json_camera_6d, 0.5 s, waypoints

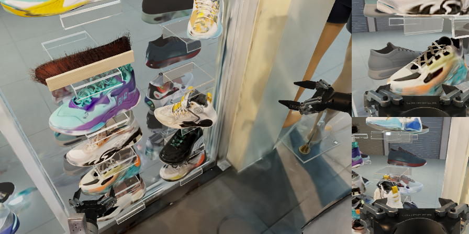R 323 -74 831, -75 -24 62, 63 -55 55, 103. L -272 239 978, -7 -45 89, 100 -5 6, 103. Camera 1294, 0 -71 -70
{"right": {"position": [0.323, -0.074, 0.831], "rotation": [-0.214, -0.799, -0.562, 0.629, -0.553, 0.546], "gripper": 0.103}, "left": {"position": [-0.272, 0.239, 0.978], "rotation": [-0.016, -0.892, -0.452, 0.997, -0.047, 0.057], "gripper": 0.103}}

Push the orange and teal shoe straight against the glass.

{"right": {"position": [0.323, -0.074, 0.831], "rotation": [-0.214, -0.799, -0.562, 0.629, -0.553, 0.546], "gripper": 0.103}, "left": {"position": [-0.264, 0.240, 0.981], "rotation": [-0.017, -0.894, -0.448, 0.998, -0.040, 0.043], "gripper": 0.103}}
